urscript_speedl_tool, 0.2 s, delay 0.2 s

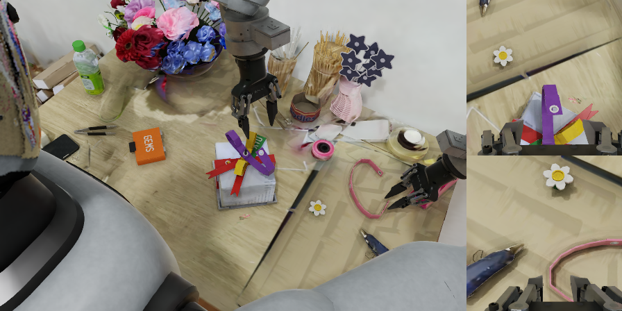R 379 768 423, -44 90 1, 4 1 100, 28. L 56 575 490, 15 97 -22, -81 -1 -59, 62. Camera 848, 0 81 59, 100 0 0

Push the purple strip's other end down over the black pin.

speedl(in_tool([0.000, 0.000, 0.000, 0.00, 0.00, 0.00]), a=5) # right
rq_move(185) # right
speedl(in_tool([-0.001, 0.000, 0.028, 0.08, -0.04, -0.01]), a=5) # left
rq_move(142) # left
